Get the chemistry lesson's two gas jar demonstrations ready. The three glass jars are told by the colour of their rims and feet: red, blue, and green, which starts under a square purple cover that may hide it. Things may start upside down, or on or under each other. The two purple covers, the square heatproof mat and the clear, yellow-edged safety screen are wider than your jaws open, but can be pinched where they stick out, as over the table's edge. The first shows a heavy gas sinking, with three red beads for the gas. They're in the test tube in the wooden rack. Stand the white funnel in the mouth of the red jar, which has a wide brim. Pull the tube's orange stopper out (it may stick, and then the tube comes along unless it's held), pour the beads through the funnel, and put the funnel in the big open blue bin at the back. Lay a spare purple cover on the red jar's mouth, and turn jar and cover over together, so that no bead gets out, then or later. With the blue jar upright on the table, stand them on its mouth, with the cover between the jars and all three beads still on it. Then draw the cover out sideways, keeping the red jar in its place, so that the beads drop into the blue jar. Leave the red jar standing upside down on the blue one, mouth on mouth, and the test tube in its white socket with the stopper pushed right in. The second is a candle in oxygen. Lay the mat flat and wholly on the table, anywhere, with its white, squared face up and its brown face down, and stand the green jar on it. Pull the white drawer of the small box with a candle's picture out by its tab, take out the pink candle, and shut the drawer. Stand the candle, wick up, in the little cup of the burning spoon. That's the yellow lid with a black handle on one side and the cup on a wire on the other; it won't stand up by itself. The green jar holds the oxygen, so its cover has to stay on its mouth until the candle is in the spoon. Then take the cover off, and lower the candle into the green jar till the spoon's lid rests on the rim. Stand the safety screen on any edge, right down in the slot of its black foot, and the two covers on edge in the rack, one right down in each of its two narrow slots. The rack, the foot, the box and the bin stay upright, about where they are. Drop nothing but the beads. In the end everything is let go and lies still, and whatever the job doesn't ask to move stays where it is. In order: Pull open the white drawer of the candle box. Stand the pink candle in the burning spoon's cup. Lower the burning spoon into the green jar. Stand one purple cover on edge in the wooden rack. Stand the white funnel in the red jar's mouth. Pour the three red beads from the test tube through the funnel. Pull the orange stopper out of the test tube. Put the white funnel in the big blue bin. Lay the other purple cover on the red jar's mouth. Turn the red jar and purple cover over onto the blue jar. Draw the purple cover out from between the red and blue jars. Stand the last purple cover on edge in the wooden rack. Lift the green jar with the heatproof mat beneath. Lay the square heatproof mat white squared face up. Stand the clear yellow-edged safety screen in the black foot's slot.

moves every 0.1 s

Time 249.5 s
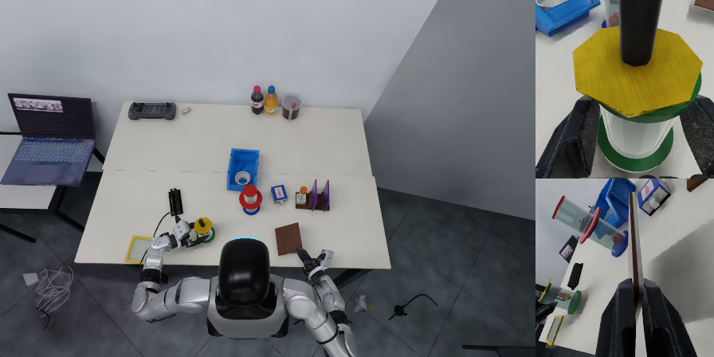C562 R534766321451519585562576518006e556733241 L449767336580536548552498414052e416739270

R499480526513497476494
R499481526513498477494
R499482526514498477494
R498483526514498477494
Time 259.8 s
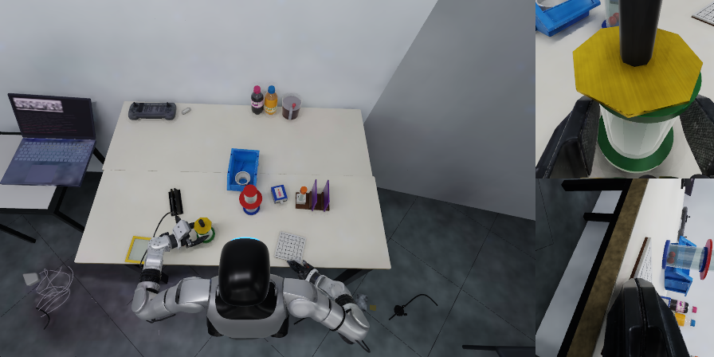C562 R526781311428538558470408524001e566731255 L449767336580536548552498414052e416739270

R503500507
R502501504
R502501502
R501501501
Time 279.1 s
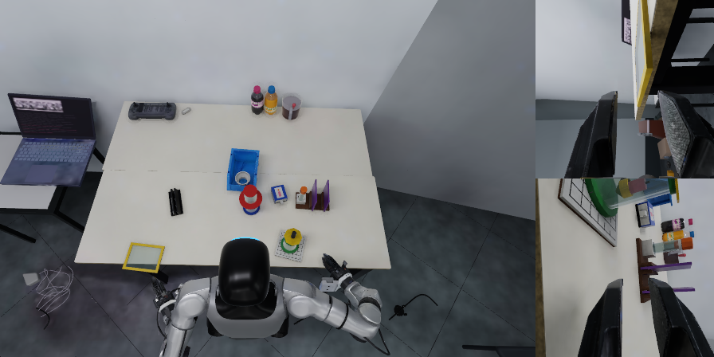C562 R557769313447529580506407537019e570720256 L403783295445499584498600500029e439741237

L503509502500502497500
L501504505500502497500
L500502507
L499502506
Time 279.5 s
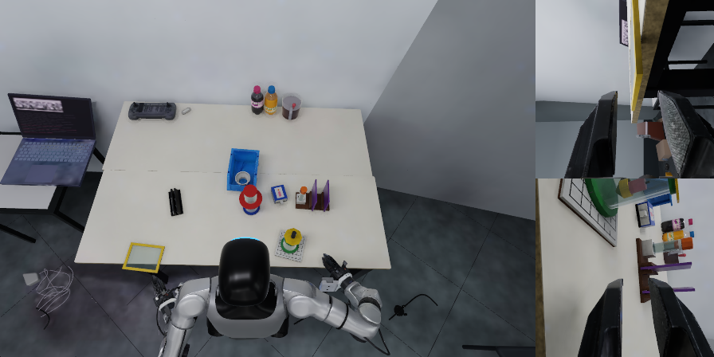C562 R557769313447529580506407537019e570720256 L403784297446500584499600499029e438742239

L498502506
L498501506
L498501505
L499500503
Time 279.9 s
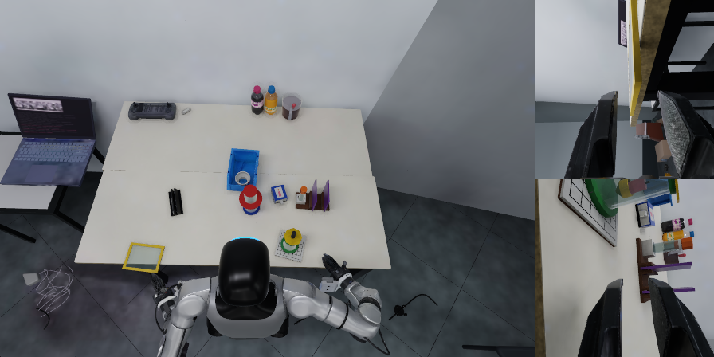C562 R557769313447529580506407537019e570720256 L402784299446500584499600499029e437743240

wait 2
L502500500
L502500500
L502500500
L502500500
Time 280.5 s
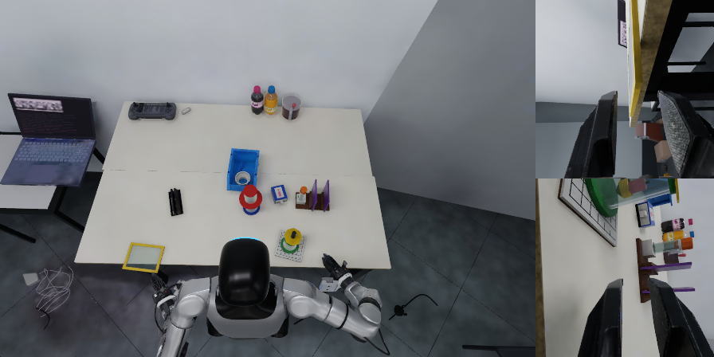C562 R557769313447529580506407537019e570720256 L401784299446501584500600499029e437743240

hold
hold
hold
hold
L496501504500499500500
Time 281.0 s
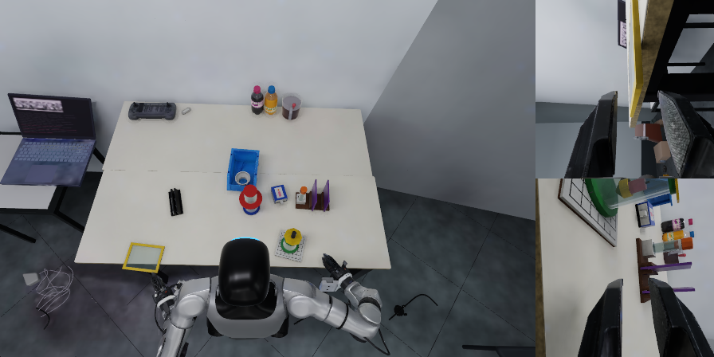C562 R557769313447529580506407537019e570720256 L402784299447501584500600499029e437743240

L492501508
L490501509
L490500506500498501500
L491500505
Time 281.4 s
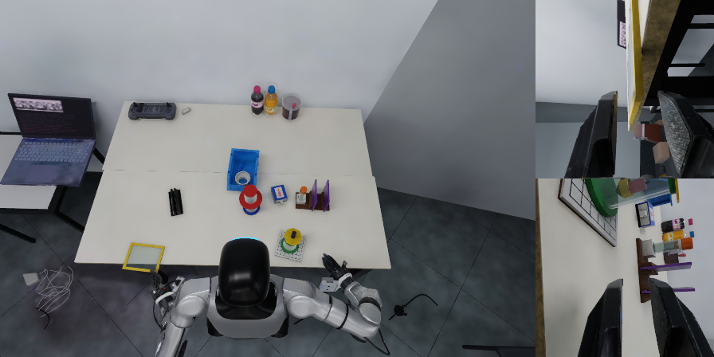C562 R557769313447529580506407537019e570720256 L400785302446501584501600500029e436744242

L492500506
L492500506
L491499506
L492499506
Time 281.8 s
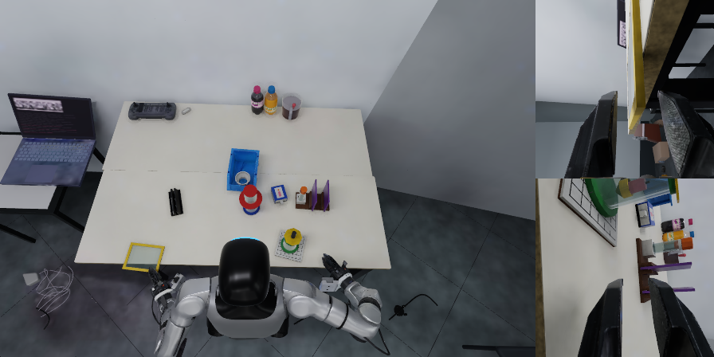C562 R557769313447529580506407537019e570720256 L398785305446501584501600500029e435744243

L494499503500499501471
L496499501500499501471
L496499500500499501484
L497500500
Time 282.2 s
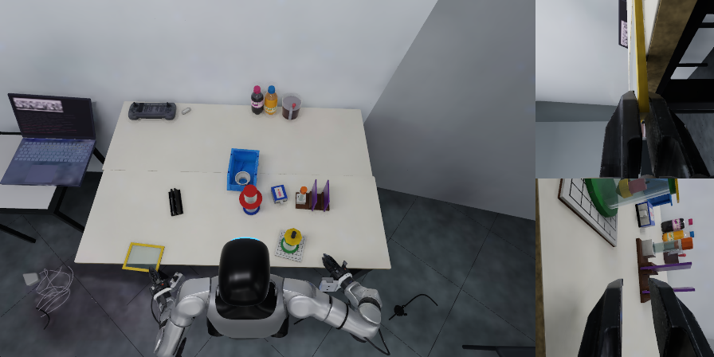C562 R557769313447529580506407537019e570720256 L398784305446500584500600500005e434745244

L497500500
L497500500
L497500500
hold
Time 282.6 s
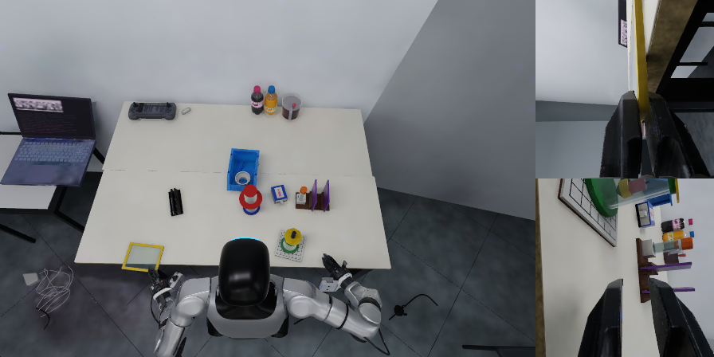C562 R557769313447529580506407537019e570720256 L397784305445500584500600500005e434744243

hold
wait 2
L498487502500501498496
L497474505501502496496
L495466516503505490496
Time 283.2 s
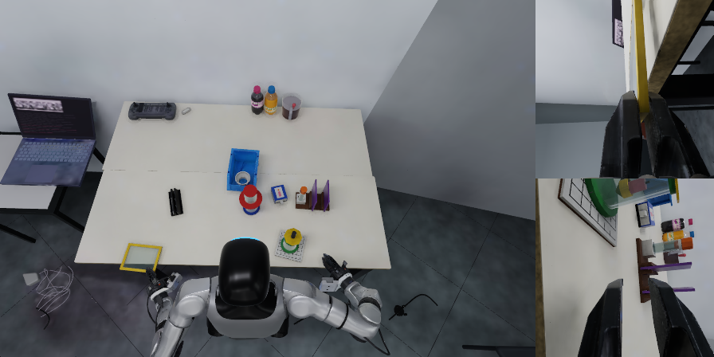C562 R557769313447529580506407537019e570720256 L396781305446506584505600496005e432741241

L492462527508507486496
L490461533510509482496
L489464531510509479496
L490463532510508479496
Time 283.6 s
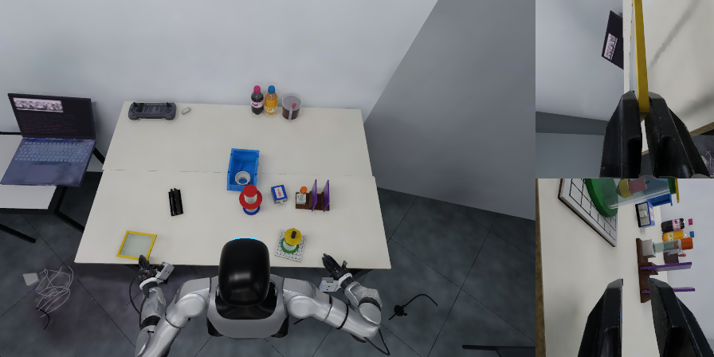C562 R557769313447529580506407537019e570720256 L392771314456512589526597500005e425734242

L492464533510506478496
L496465535509504478496
L498467536509502478496
L502469537509500478496
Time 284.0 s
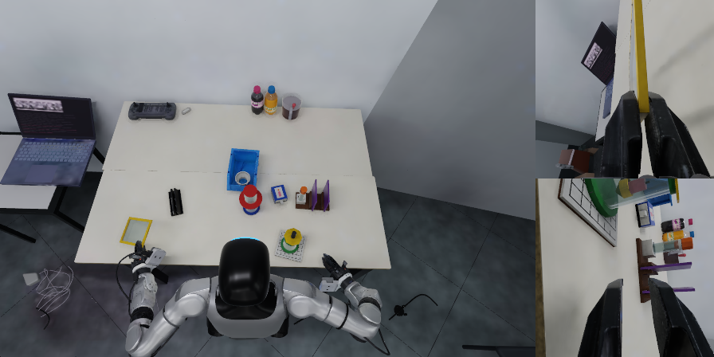C562 R557769313447529580506407537019e570720256 L391763325464518591551586504005e420731246

L503472537507498478496
L506475536506496478496
L508477537505495478496
L509478536505494478496
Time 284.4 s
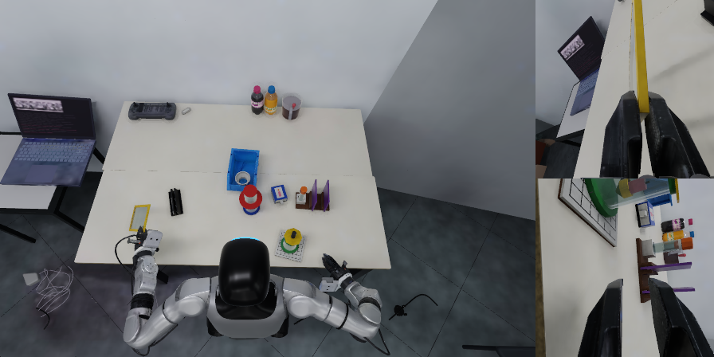C562 R557769313447529580506407537019e570720256 L393758337465525590573568510005e417732252

L509479535504494478496
L510479535504495479496
L510479534503495479496
L512480531501494479496
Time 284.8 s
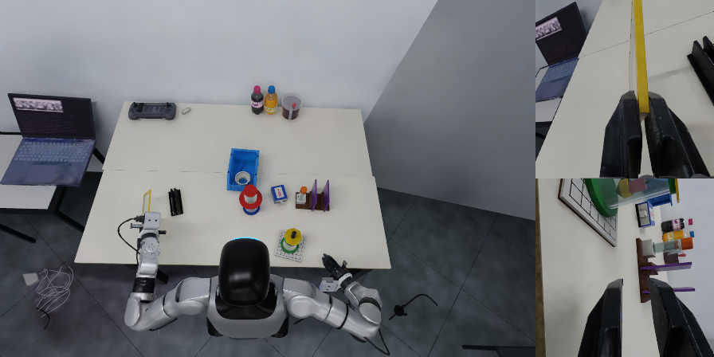C562 R557769313447529580506407537019e570720256 L398754349467534588588544516005e415735263

L513480528500493480496
L516482524497494480496
L517483521495494481496
L517485516492494481496
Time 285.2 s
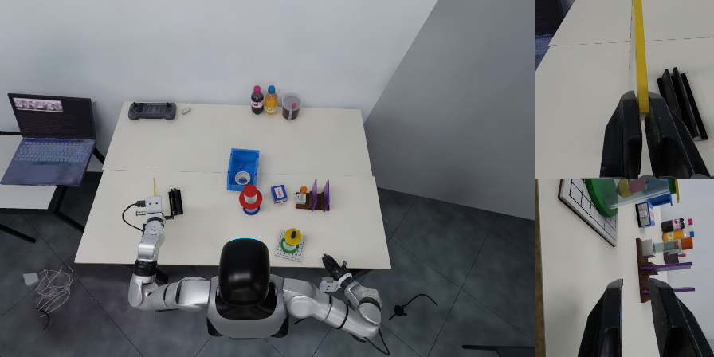C562 R557769313447529580506407537019e570720256 L405750358472547584596522520005e414735277

L518487512491494483496
L512490506494496489496
L511491505495497490496
L509490506496497491496
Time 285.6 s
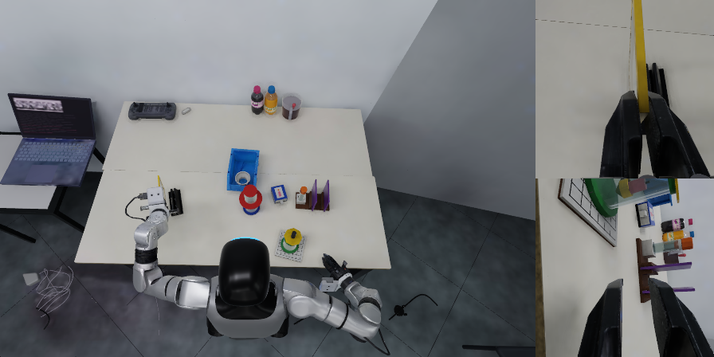C562 R557769313447529580506407537019e570720256 L410748360476560577597510522005e415734287

L511487508497497491496
L507489506498497494496e499489510
L505494504500498496496e496490502
L503496505502499498496
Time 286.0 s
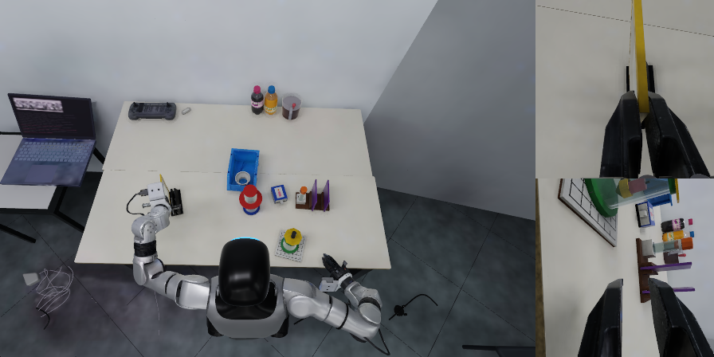C562 R557769313447529580506407537019e570720256 L413748360479566572597504525005e416731291

L504498506503499497496
L502496507503499498496
L502496507503499498496
L501494506503499500496
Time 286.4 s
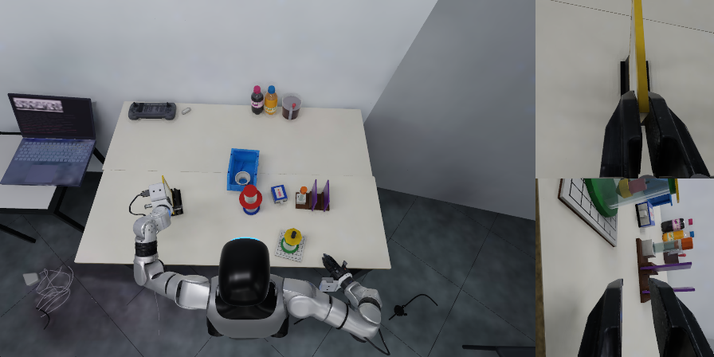C562 R557769313447529580506407537019e570720256 L414750361480567572597501525005e416732291

L501492506503499500496
L500492505503499501496
L501492505
L500492505503500501496
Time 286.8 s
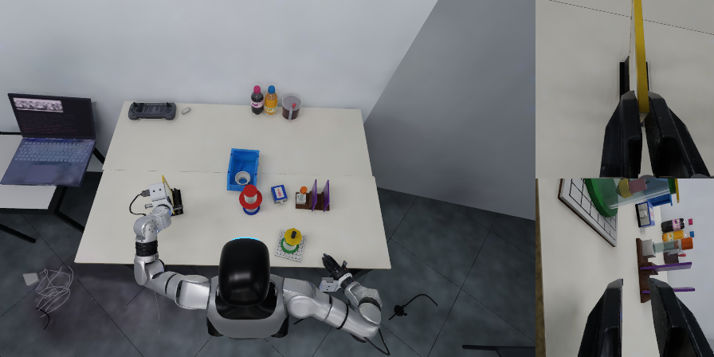C562 R557769313447529580506407537019e570720256 L414750361480567572597501526005e416732291

L501492504
L500492504
L499493503
L500494502
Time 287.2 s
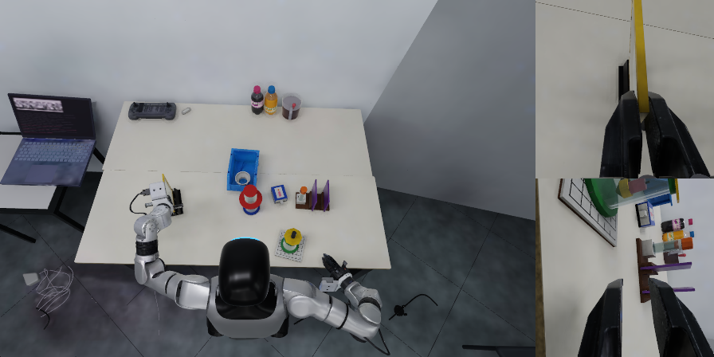C562 R557769313447529580506407537019e570720256 L414749362480566573597501525005e416732292

L499497501
L500497501
L499498501
L499498500
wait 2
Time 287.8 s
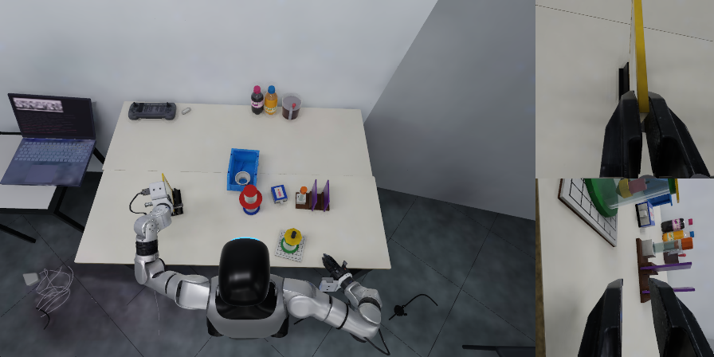C562 R557769313447529580506407537019e570720256 L414749362480565573597501525005e416732292

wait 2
L501502501
L503504503501500500496
L504506503
L504508501
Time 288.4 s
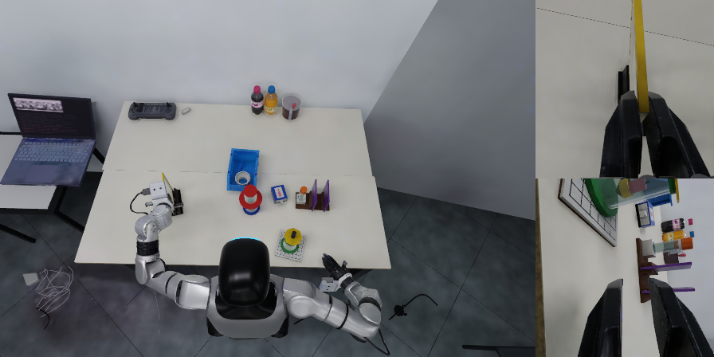C562 R557769313447529580506407537019e570720256 L414749363479564574597501526005e417733292

L503510500
L502510500
L502511500
L502511500
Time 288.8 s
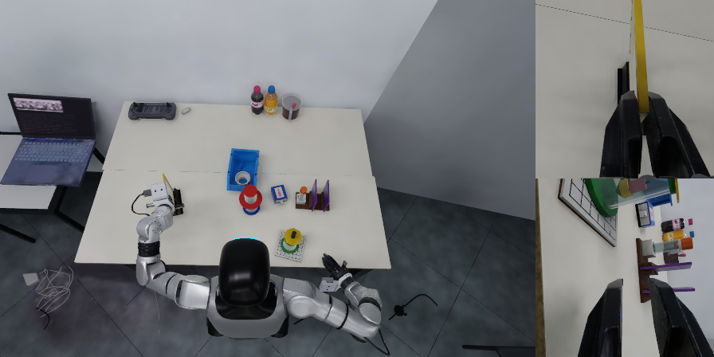C562 R557769313447529580506407537019e570720256 L414751363479564574597501526005e417734291

L502511500
L502512500
L502509500
L502506500
